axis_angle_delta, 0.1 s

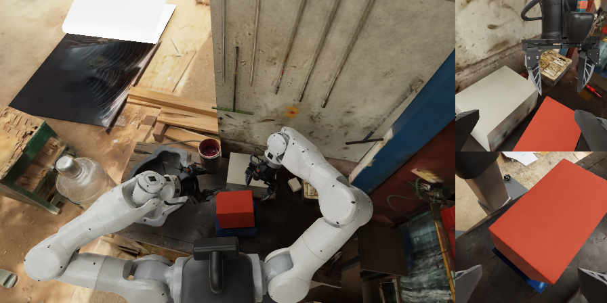R 329 -152 313, -36 36 -86, 77 63 -6, 80. L 321 15 431, 34 -76 -55, -88 -47 10, 80. Camera -99 -34 1329, 52 -1 -86, -4 -100 -1

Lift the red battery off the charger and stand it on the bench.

right position: 0.0 0.0 0.0
left position: -3.1 -1.2 -4.4; rotation: 0.87 0.50 0.00 10.1
